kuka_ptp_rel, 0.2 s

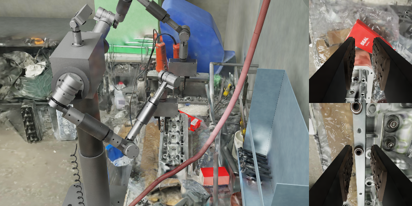R joints 146 -99 -101 -90 34 129 -40, 377 -120 170, 0 0 -100, 100 3 0, 19. L joints -68 91 84 -102 -28 -51 86, 459 145 248, 0 0 -100, 100 5 0, 19. Camera 487 -1560 1301, -9 82 -56, 99 10 0

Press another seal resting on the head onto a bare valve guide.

R: PTP_REL {A1 -0.08, A2 -0.21, A3 -0.07, A4 -0.29, A5 -0.08, A6 0.17, A7 0.26}
R: GRIP(19.1)
L: GRIP(18.6)
